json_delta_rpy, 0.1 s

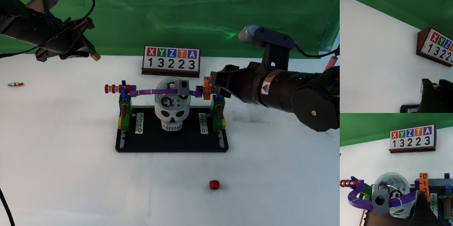R 428 -83 174, 75 37 -55, 18 -91 -36, 34. L 547 212 153, 58 -41 -70, 8 -83 56, 11. Camera 17 30 537, 67 -1 -75, 1 -100 3

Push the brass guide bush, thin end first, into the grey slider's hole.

{"right": {"position": {"x": 2.0, "y": 3.1, "z": 5.5}, "rotation": {"roll": 2.7, "pitch": -0.6, "yaw": -0.2}, "grip": 0.35}, "left": {"position": {"x": -5.2, "y": -8.6, "z": 6.6}, "rotation": {"roll": -2.3, "pitch": 0.5, "yaw": 0.4}, "grip": 0.00}}
